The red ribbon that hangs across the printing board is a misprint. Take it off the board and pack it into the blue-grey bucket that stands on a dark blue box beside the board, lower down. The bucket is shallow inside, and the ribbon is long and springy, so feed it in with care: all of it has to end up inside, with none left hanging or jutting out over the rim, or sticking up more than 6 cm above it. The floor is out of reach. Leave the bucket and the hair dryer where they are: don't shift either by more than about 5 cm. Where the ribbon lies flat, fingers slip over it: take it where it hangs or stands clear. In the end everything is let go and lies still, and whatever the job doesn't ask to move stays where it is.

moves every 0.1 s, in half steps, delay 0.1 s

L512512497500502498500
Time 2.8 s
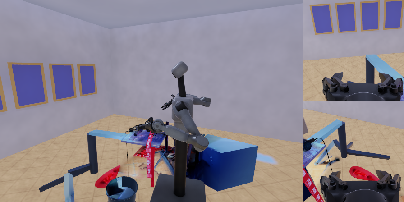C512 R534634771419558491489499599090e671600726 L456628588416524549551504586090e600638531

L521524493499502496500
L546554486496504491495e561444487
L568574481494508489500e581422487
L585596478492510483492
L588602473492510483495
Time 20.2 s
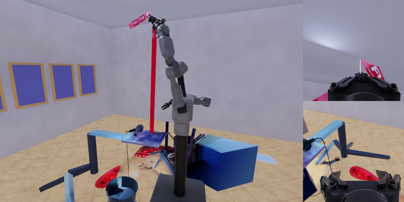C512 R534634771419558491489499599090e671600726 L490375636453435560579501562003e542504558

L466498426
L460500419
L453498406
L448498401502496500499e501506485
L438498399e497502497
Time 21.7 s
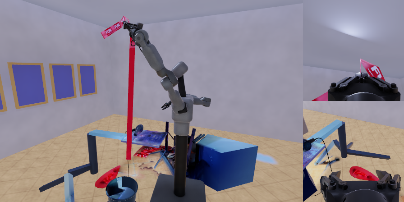C512 R534634771419558491489499599090e671600726 L443413573445446564576500565003e533525532

L436632456487500488499e510550451
L441632463487498488499
L447632470490500490499
L454628485490500490499
L454626497488500490499
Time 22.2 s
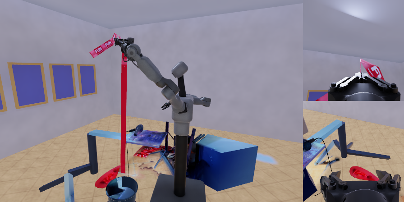C512 R534634771419558491489499599090e671600726 L428446564440458568575499566003e534538520

L465604509491502494499
L468586513492502493499
L480556512495500495499
L490532508
L497512503e510496498
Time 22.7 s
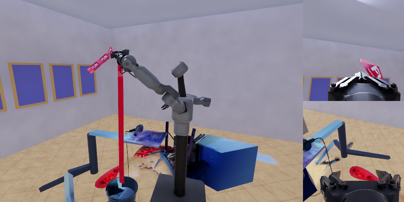C512 R534634771419558491489499599090e671600726 L422465567439465571576500565003e534546516

L498504498e508492500
hold
hold
hold
hold
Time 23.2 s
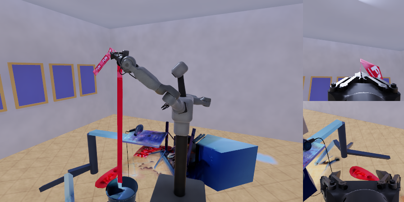C512 R534634771419558491489499599090e671600726 L421465566439466571576500565003e535545515

hold
hold
hold
hold
hold
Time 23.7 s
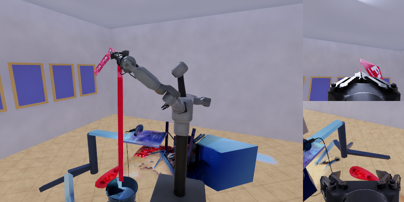C512 R534634771419558491489499599090e671600726 L421465566439465571576500565003e535545515

hold
hold
hold
hold
hold
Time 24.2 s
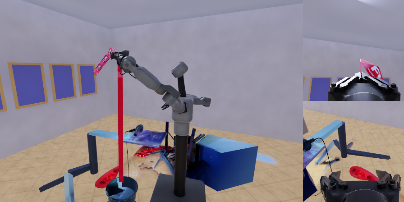C512 R534634771419558491489499599090e671600726 L421465566439465571576500565003e535545515

hold
hold
hold
hold
hold
